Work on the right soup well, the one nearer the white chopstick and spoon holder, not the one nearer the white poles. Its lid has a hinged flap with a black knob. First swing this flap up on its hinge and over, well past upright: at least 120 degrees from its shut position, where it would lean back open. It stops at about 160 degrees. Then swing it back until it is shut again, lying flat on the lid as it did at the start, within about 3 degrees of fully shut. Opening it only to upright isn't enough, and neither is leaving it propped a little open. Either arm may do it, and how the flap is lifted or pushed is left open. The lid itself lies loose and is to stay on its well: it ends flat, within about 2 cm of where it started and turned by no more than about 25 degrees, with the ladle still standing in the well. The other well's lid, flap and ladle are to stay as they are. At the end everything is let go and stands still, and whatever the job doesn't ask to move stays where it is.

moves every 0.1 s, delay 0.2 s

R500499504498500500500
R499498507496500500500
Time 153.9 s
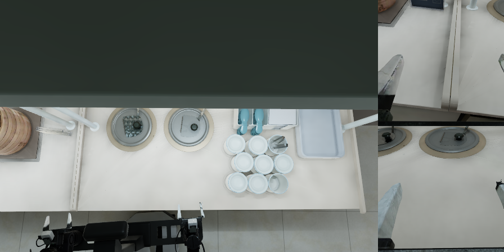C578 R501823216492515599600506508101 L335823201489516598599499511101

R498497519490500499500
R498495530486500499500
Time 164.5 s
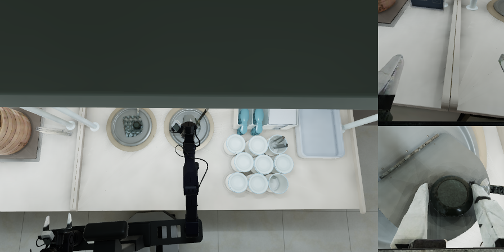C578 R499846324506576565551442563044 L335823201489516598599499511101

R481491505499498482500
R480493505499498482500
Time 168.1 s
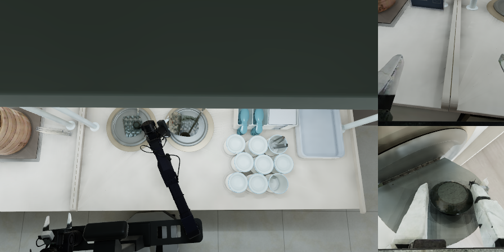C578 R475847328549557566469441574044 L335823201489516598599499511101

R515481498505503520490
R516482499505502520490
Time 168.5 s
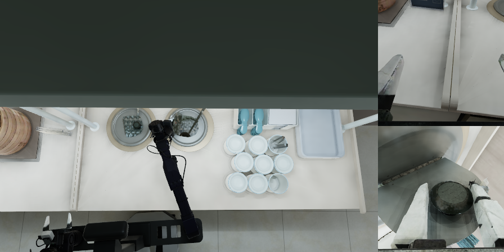C578 R479845327533566568488432572044 L335823201489516598599499511101

R518487499504502520490
R519488499504502519490
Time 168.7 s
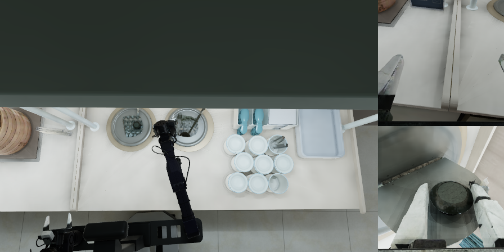C578 R481844327522569569499429571044 L335823201489516598599499511101

R520489499505502519490
R521490499505502519490
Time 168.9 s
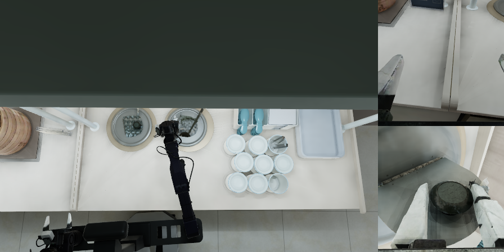C578 R482843327515570570507429570044 L335823201489516598599499511101

R521493499504502519490
R522495499504502519490
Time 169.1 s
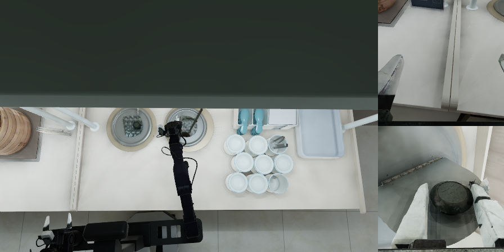C578 R485843326502570571519430568044 L335823201489516598599499511101

R522497499504503519490
R523500499504504519490
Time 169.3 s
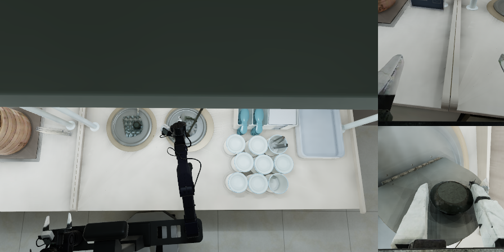C578 R487843326492568572529432567044 L335823201489516598599499511101

R525504499501507518490
R527508498498510516490
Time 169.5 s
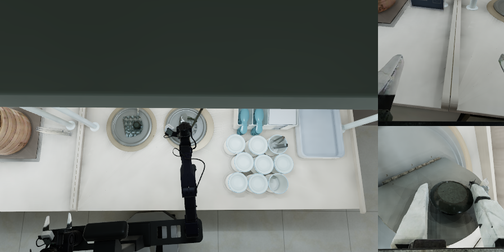C578 R489844325483565574540436566044 L335823201489516598599499511101

R526512498496511516490
R525516497494510517490
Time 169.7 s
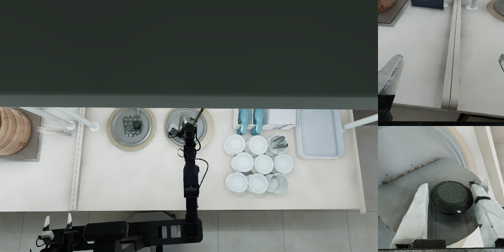C578 R493844325479563575551442564044 L335823201489516598599499511101

R523519496493508517490
R523524495492508517490
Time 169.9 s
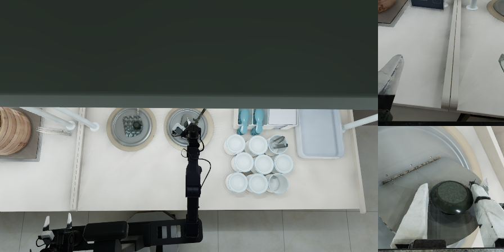C578 R496845325474561575561450562044 L335823201489516598599499511101

R521527495491507517490
R518528495491505515490
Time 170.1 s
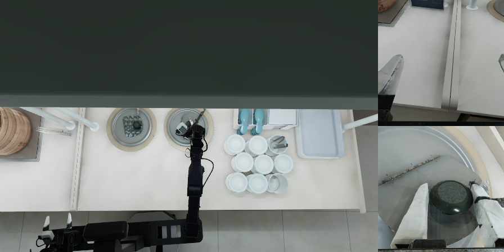C578 R498846325469560574569460561044 L335823201489516598599499511101

R514524496493504511490
R510520497497502512490
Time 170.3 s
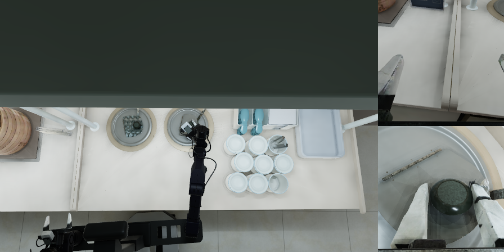C578 R501850325464559572574471560044 L335823201489516598599499511101

R507517498500501513490
R506517497500501512490
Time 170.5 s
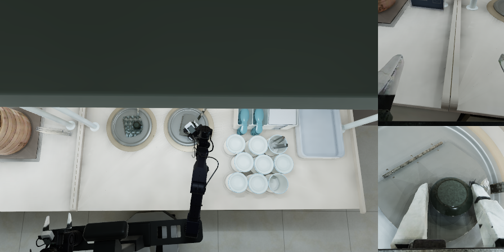C578 R502852325462558572576476560044 L335823201489516598599499511101

R507516498501501511490
R506515498501501512490
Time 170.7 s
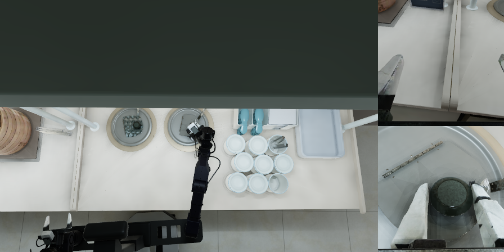C578 R503854324455552572578484560044 L335823201489516598599499511101

R505515498502501513490
R504512499501501507490
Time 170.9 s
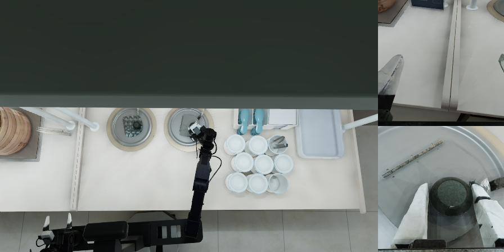C578 R503855324451547573579490560044 L335823201489516598599499511101

R503510499
R503506499
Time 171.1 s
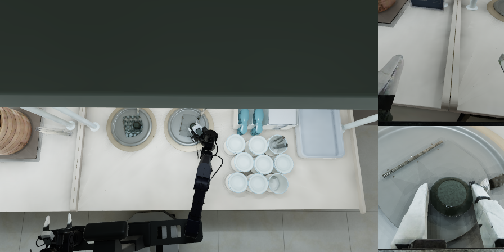C578 R504857324448542574580494560044 L335823201489516598599499511101

R502505499
R502504499
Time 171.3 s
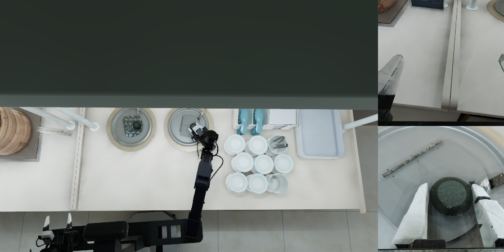C578 R504857324448542574580494560044 L335823201489516598599499511101

R502504499
R502504499
R501504500
R501504500
R501504499
R501504499
R501504499
R501503499
R501503499
R501503499
R501503499
R500503499
R500503500
R500502500
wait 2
